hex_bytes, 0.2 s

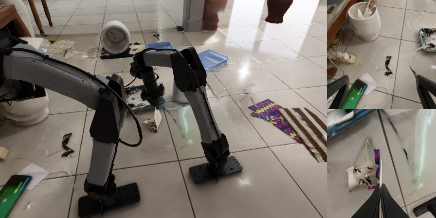R -33 595 779, 21 98 -7, 97 -21 -13, 3. L -408 328 494, -32 65 69, 91 1 40, 98. Camera 684, 0 61 79, 100 0 0

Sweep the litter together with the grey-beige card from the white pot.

78C7B37398828207E3FFF800800800800800800000
